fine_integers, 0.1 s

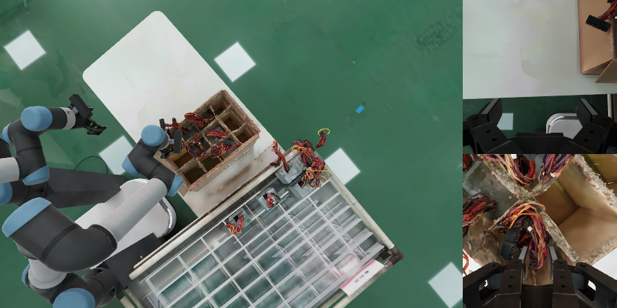R 562 49 130, 0 0 -100, -68 -74 0, 22. L 417 280 273, 35 1 -94, 0 -100 -1, 85. Camera 666 -266 1469, 7 8 -99, 78 -62 0
56191,4858,12963,-29259,11367,84,2243,41692,27977,27306,-30873,59,-5495,8492

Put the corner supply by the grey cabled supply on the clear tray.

56124,4908,10679,-29263,11358,105,2248,41696,27974,27289,-30872,58,-5495,8490
